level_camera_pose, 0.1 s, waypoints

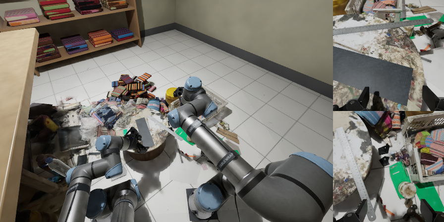R 105 685 579, -5 97 23, 89 -6 46, 88. L -148 809 433, 49 77 41, 64 -1 -77, 88. Camera 846, 0 75 66, 100 0 0
R526671395495597523589494546088 L463702358549577541564499423088

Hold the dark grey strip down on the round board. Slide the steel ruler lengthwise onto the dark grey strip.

R504694397498600506572497569088 L463702358549577541564500423088
